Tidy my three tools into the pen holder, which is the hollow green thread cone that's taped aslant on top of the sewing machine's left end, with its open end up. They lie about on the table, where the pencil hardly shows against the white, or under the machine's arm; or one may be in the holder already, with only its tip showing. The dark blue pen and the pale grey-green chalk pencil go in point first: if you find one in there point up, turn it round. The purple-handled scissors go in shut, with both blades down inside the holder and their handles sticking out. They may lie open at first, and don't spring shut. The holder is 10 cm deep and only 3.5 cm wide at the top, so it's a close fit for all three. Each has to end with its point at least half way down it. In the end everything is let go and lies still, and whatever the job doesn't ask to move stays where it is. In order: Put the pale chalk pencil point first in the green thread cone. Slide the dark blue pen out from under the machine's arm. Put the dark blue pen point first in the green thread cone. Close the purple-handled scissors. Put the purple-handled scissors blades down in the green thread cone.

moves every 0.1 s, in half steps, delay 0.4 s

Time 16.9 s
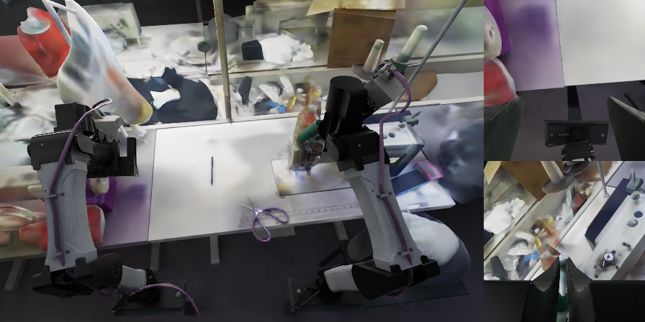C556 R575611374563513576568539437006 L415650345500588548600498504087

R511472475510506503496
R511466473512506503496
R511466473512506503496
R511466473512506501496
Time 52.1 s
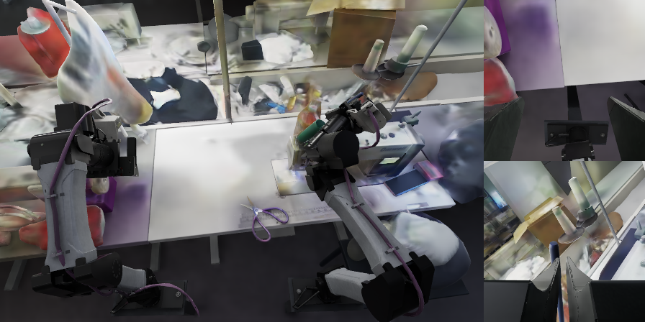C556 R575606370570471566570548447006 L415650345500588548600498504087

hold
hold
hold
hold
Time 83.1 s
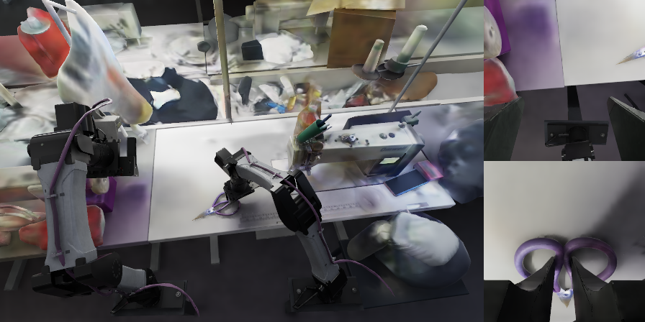C556 R490723354501600500543500410017 L415650345500588548600498504087

R504504496
R504504496
R504504496
R504504496
R504504496
R504504496
R504504496
R504504496
R504504496
R504504496
R504504496
R504504496
R506474499
R508442499502498498490
R523402507517494494490
R530366522535490496490
R539328533551484496490
R527342531546486503490
R533338526548484502490
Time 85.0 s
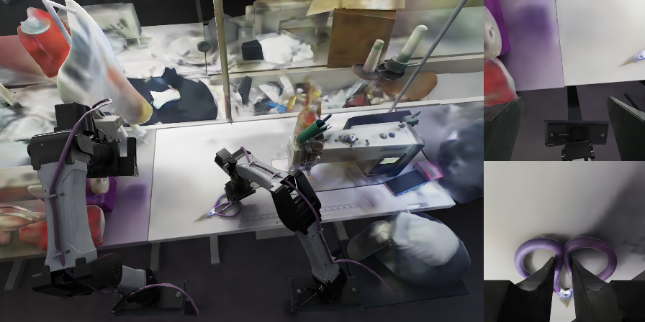C556 R493722352507600496543494410017 L415650345500588548600498504087

R546346519547484495490
R563336515551482492490
R549362512543484495490
R555360510545484495490
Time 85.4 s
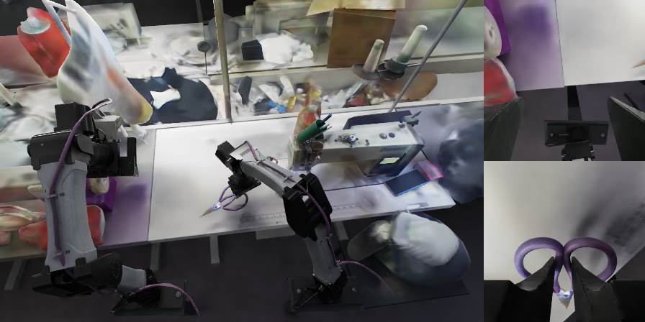C556 R498706356511598515548508413017 L415650345500588548600498504087

R565360510545484491490
R577344511552482488490
R561364511543486495490
R567360510545486493490
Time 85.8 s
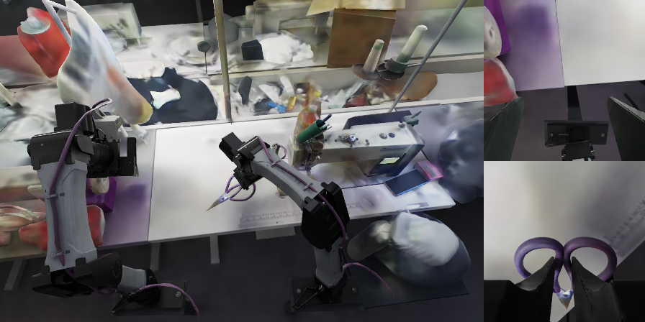C556 R505690358515593534555521419017 L415650345500588548600498504087

R577362511547486491490
R593348513554484488490
R580370507543490491490
R584368502544490489490
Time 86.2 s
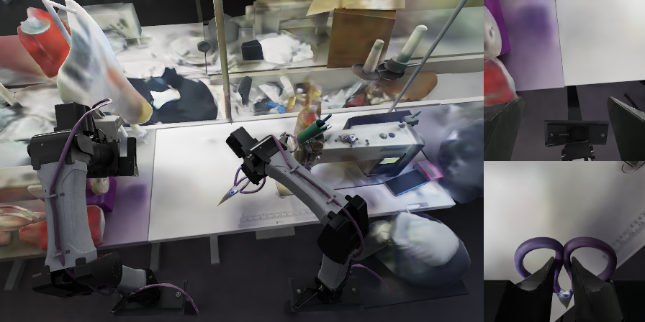C556 R512675359516584551563531429017 L415650345500588548600498504087

R588370502546488487490
R602356502552486484490
R587378492540490486490
R590376488540488484490
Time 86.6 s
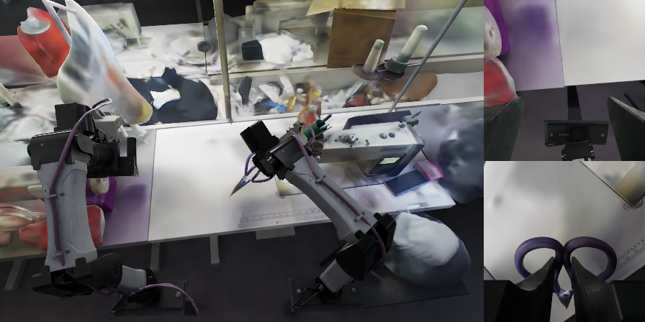C556 R520661362515572568569541441017 L415650345500588548600498504087

R591378492542486485490
R604364492548484483490
R607354482552480482490
R601354477553476480490
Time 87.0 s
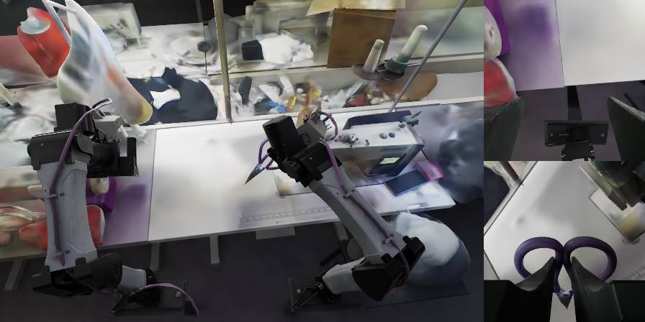C556 R531646365514556582575548454017 L415650345500588548600498504087

R596364475549474477490
R587370476549472475490
R579372475549470475490
R572370472551466476490
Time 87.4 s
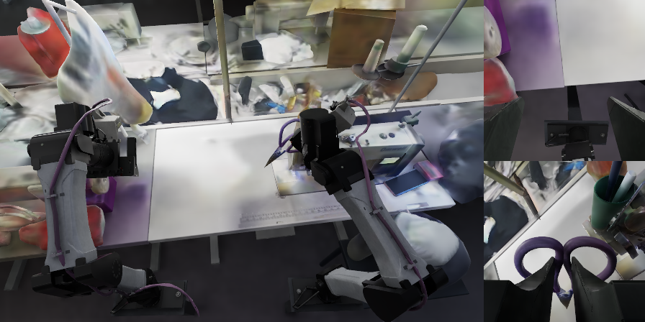C556 R548629369515533593579553469017 L415650345500588548600498504087

R564368469553464476490
R556368466553462474490
R549370463553460474490
R544376469551460474490
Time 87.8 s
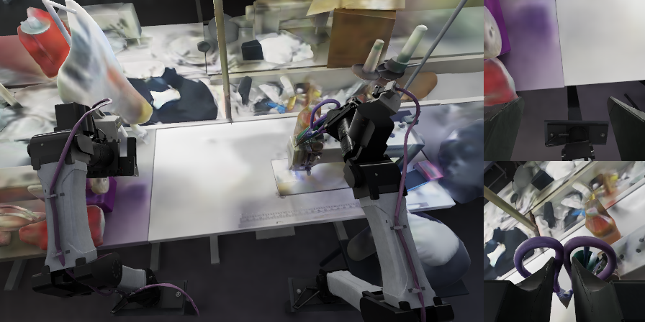C556 R568613372514510598585551483017 L415650345500588548600498504087

R512412467535466480490
R472442461518470486490
R451444452513476489490
R456436449517484488490
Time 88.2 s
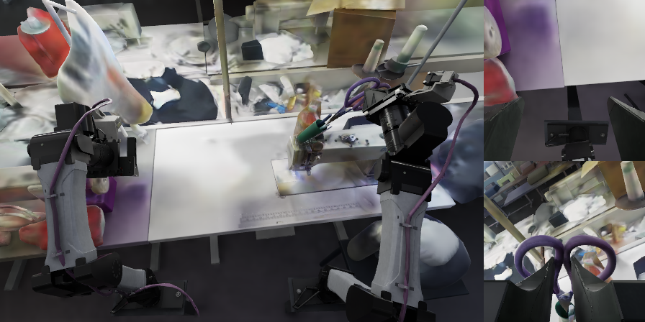C556 R587596374507480598590543503017 L415650345500588548600498504087

R466434450517490490490
R470434450517492490490
R473436453517494492490
R481444459515496492490
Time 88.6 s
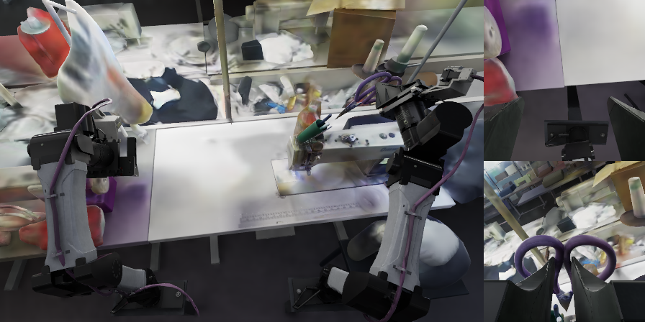C556 R587597375497480598590542511017 L415650345500588548600498504087

R491464475511500495490
R501492494
R509510509
R511514513
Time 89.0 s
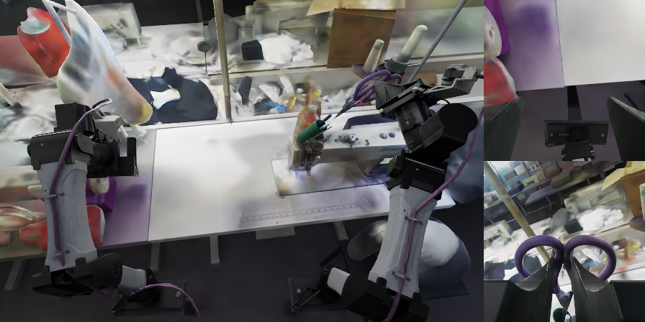C556 R583590370492474596591538518017 L415650345500588548600498504087

R511514511
R509512511
R507510507
R506508505
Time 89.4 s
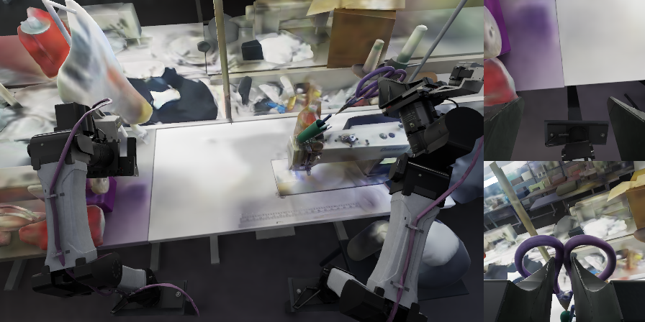C556 R582587368491471595591536519017 L415650345500588548600498504087

R506506505
R504506502
R504506502
R502506502
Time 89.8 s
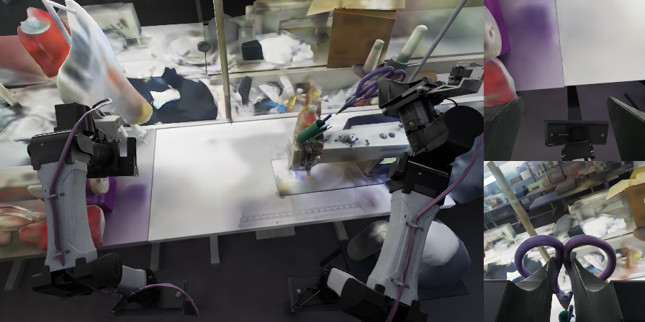C556 R583588369491472596591537519017 L415650345500588548600498504087

R502506502
R502506502
R500506502
R500506502
R500504502
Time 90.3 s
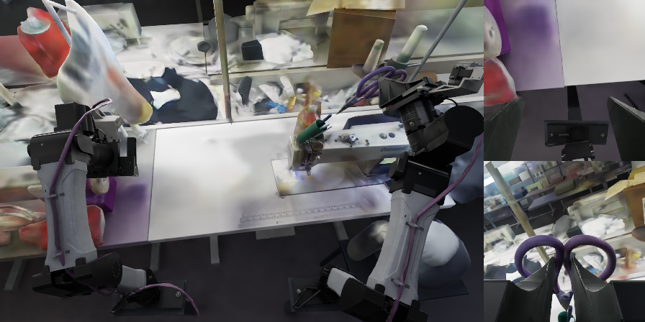C556 R583588369492472596591537518017 L415650345500588548600498504087

hold
hold
hold
R494512501502500504490
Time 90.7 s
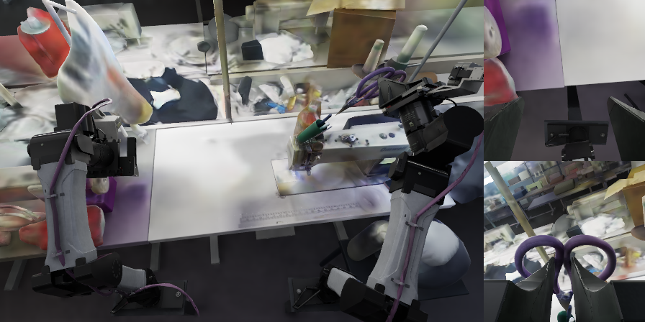C556 R583589369493473596591537518017 L415650345500588548600498504087

R490524501505500511490
R486532502503500510490
R476524497503498506490
R475510493506498503490
R479498490506498501490
R481496490
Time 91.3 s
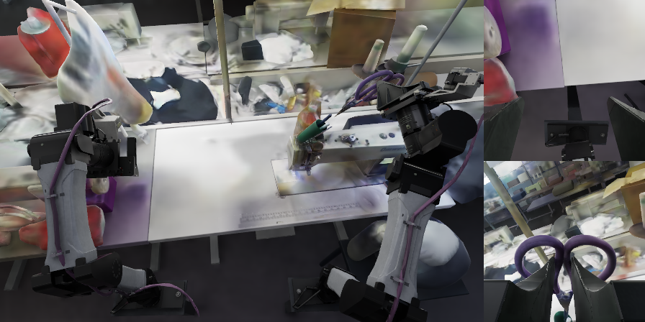C556 R584594371495473596590541516017 L415650345500588548600498504087

R481498492
R479500492
R479502492
R479500492
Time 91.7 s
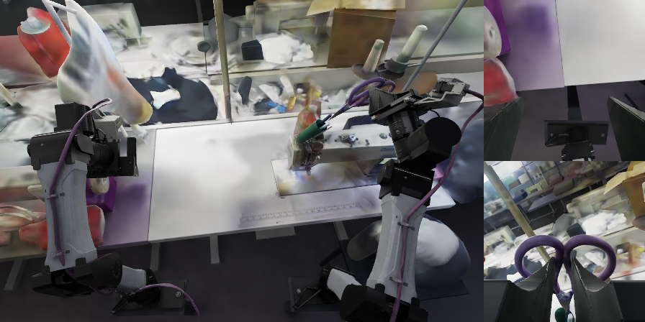C556 R583598371495472596589542517017 L415650345500588548600498504087

R481496492
R485492490
R487488488504498496490
R487486488504498496490
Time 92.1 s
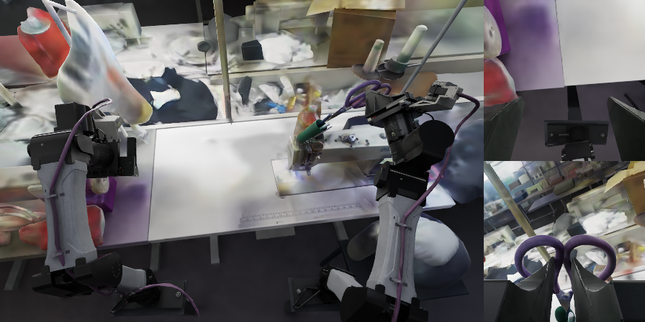C556 R581600372495472596589543517017 L415650345500588548600498504087

R485484488504498496490
R485484488504498496490
R487486488504498496490
R493490493
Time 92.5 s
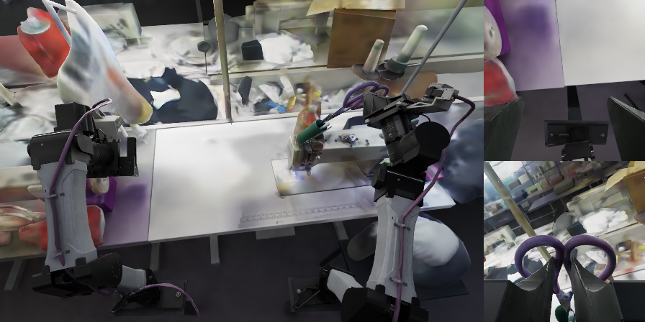C556 R581601372495472596589543517017 L415650345500588548600498504087

R498496498
hold
hold
R496510504
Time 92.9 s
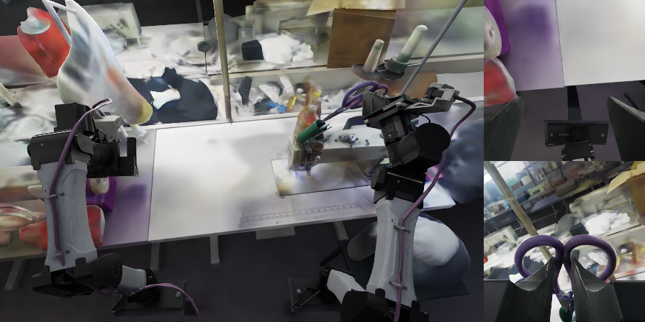C556 R579599371494471595589542518017 L415650345500588548600498504087

R491518507
R487538511
R487550511
R485558510
R485558510
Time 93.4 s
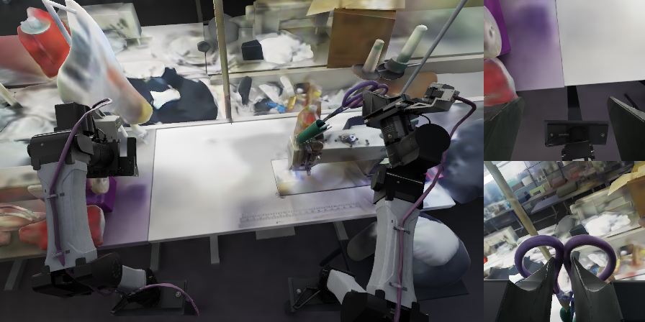C556 R578600371493470595589541519017 L415650345500588548600498504087

R487554511
R491548509
R493540507
R498524504
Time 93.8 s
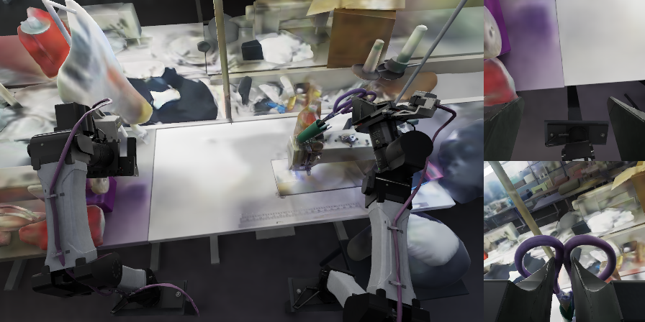C556 R574608373492470595589541520017 L415650345500588548600498504087

R498518502
R498516502
R496522502
R496524504
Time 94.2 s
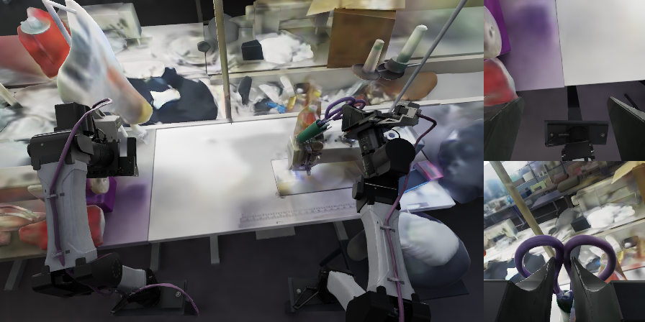C556 R572615374493471595589541519017 L415650345500588548600498504087

R496522502
R496518502
R498516502
R500512500
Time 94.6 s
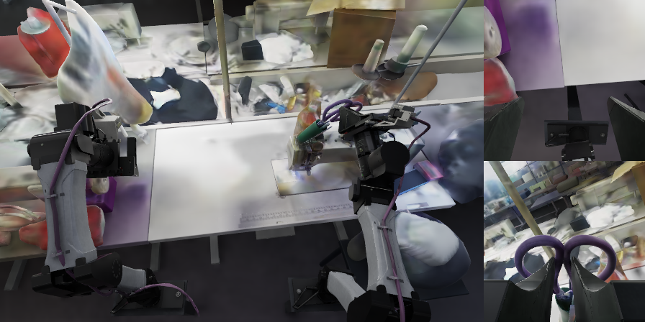C556 R571618375493470595589541519017 L415650345500588548600498504087

R500512500
R500512500
R500512502
R500512502
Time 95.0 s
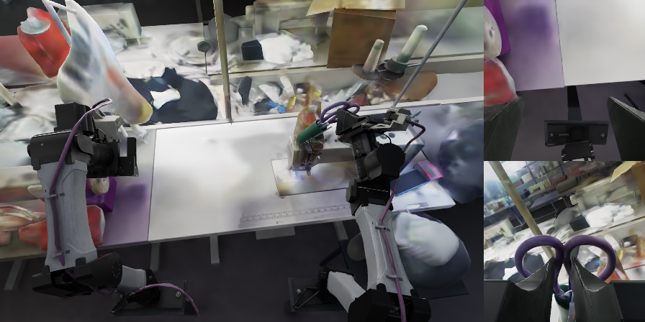C556 R571619375494470595589541519017 L415650345500588548600498504087

R500512502
R500510502
R500510502
R498510502
R498510502
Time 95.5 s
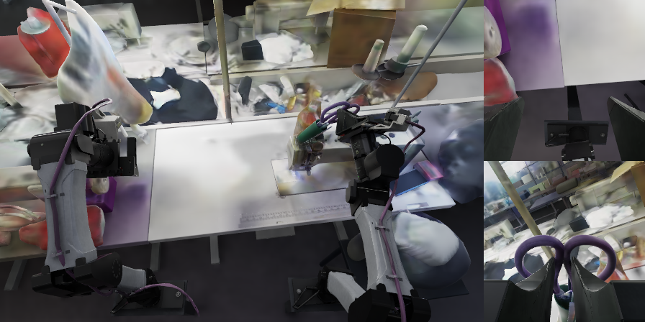C556 R571619375494469595589541519017 L415650345500588548600498504087

R498510502
R498510504
R498508504
R498508504
R498508504
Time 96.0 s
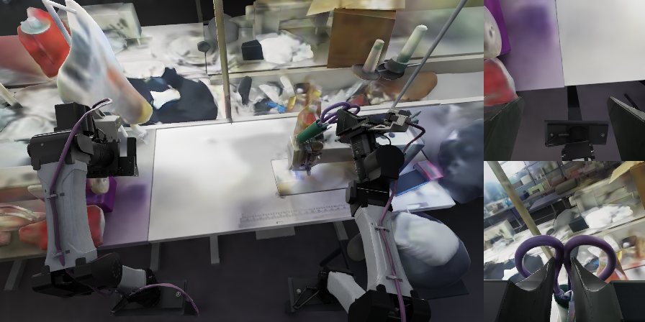C556 R571619375495469595589541518017 L415650345500588548600498504087

R498508504
R498508504
R500508504
R500508502
R500508504
R500506502
R500506502
R500506502
R500506502
R500506502498500500514
R500506502498500500513
R500506502498500500511
R502484496
R501468490510502499500
R501468490510502499500
R501468490510502499500
R501472490508502499500
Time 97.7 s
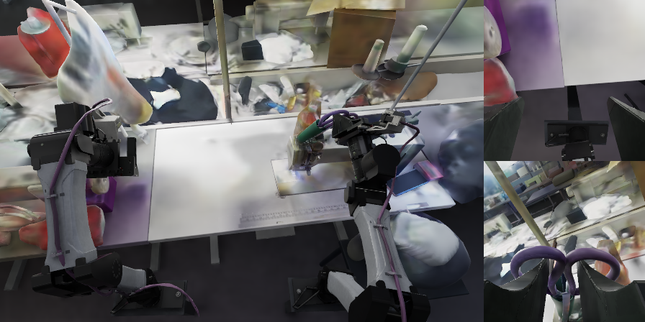C556 R571624376494474596589542517029 L415650345500588548600498504087

R501476492506500499500
R500480496
R500482498
R502484498
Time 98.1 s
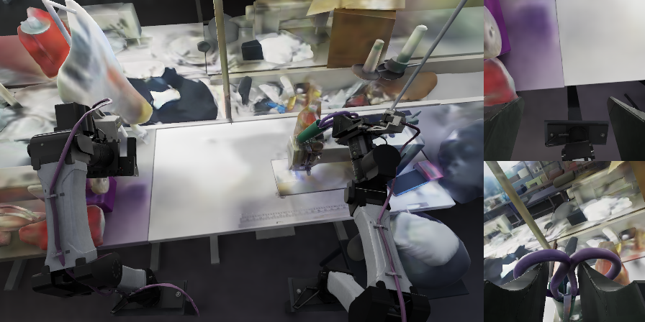C556 R571623376494473596589542517029 L415650345500588548600498504087

R502488498
R502494498
hold
R502506480
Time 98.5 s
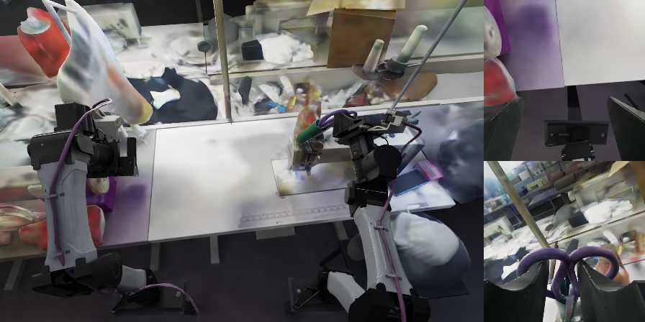C556 R571621375494471596589541518029 L415650345500588548600498504087

R503514460
R500518464
R504540466494500501500
R506566479488500503500
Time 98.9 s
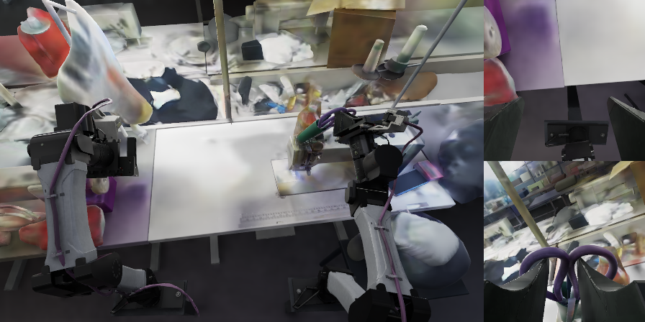C556 R570620375494470595589541518029 L415650345500588548600498504087

R508576481483500504500
R507566491485500504500
R505560493485500504500
R506564497483500506500
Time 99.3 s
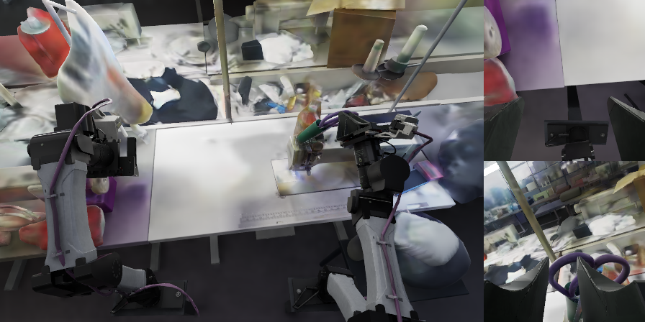C556 R570616366493464593590538521029 L415650345500588548600498504087

R507566495483500506500
R506564497485500506500
R506566497483498506500
R508566499483498506500
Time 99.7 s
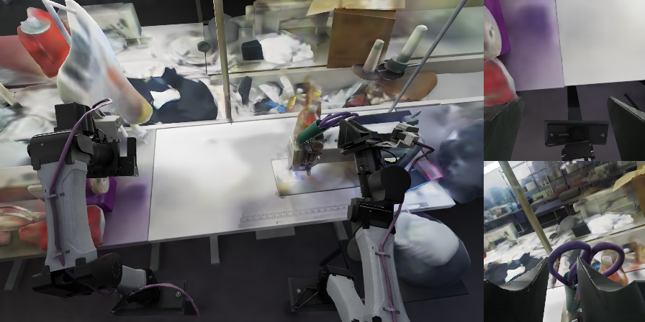C556 R570617362493464593590537521029 L415650345500588548600498504087

R506564501483498506500
R505562507483498506500
R505560511483500508500
R507560513483500508500
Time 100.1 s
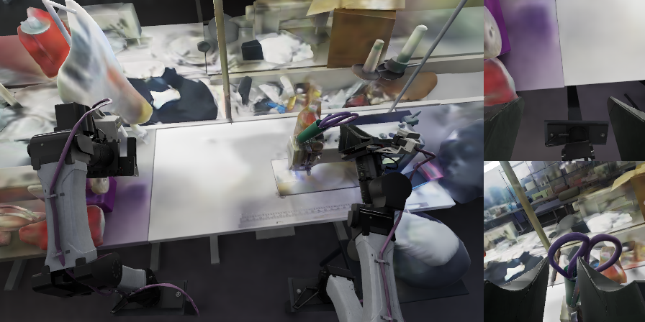C556 R570618359494464593591537521029 L415650345500588548600498504087

R507560513483500508500
R506560515485500508500
R506560515485500508500
R505544511487500507500
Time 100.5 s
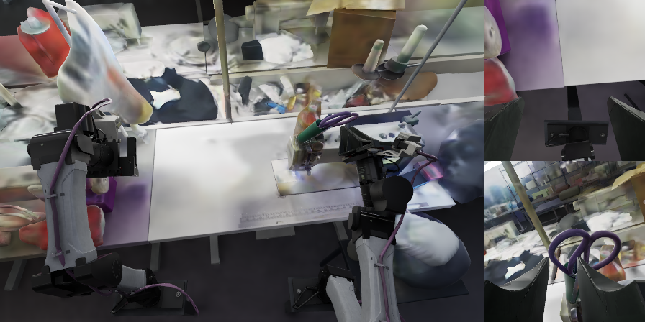C556 R570618358493464593591536521029 L415650345500588548600498504087

R505524507494500503500
R504512504
R502508504
hold
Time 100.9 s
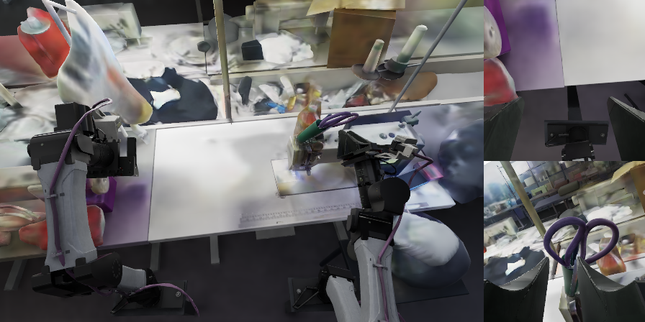C556 R570623359493468594590540520029 L415650345500588548600498504087

hold
hold
hold
hold
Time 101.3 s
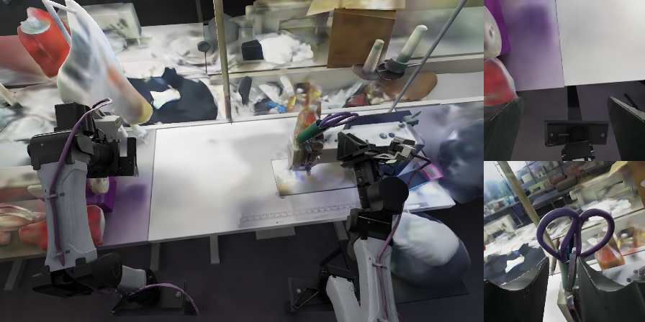C556 R571625359494470595589541519029 L415650345500588548600498504087

hold
hold
hold
hold
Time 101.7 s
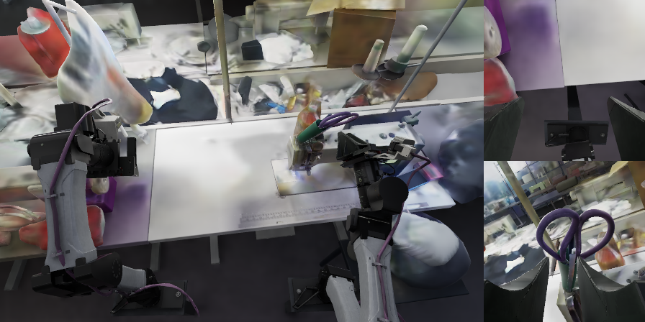C556 R571625359494469595589541519029 L415650345500588548600498504087

hold
hold
hold
hold
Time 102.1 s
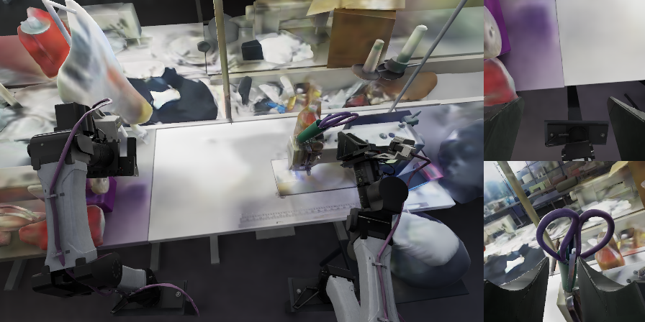C556 R571625359494469595589541519029 L415650345500588548600498504087

hold
hold
hold
hold
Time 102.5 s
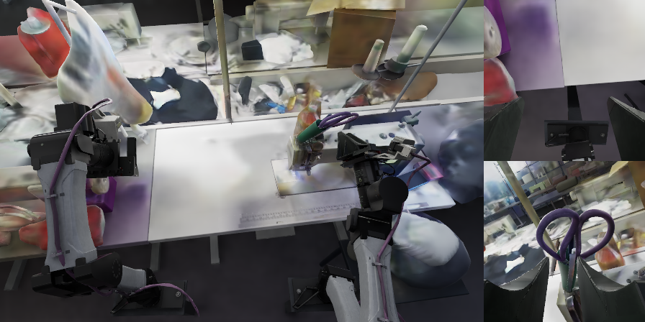C556 R571625359494469595589541519029 L415650345500588548600498504087

done
